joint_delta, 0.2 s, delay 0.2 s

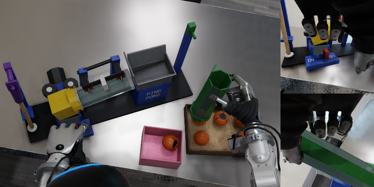R joints 21 -47 -34 -18 35 5 -2, 264 -334 194, 75 66 1, -66 75 1, 46, tips 7 -73 140, 8 -137 137, 15 -88 86, 26 -93 78, 38 -100 70. L joints -42 31 -52 -34 67 52 -46, 269 -23 79, -4 -42 -91, 96 -25 7, 63, tips -2 66 132, -2 150 131, 11 95 81, 26 99 78, 41 103 69. Camera 2 12 865, 40 -24 -89, -34 -94 9

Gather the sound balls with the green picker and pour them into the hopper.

R508501490501501500496454t500500500i500500500m500500500r500500500 L500500500500500500500503t500500500i500500500
